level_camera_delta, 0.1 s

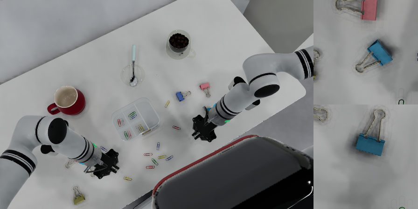R 130 767 152, -29 94 -20, 56 -1 -83, 6. L -133 768 46, 29 94 -19, 56 0 83, 6. Camera 806, 0 95 32, 100 0 0

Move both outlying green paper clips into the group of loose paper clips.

R501476503501500500494 L495475500501500500494
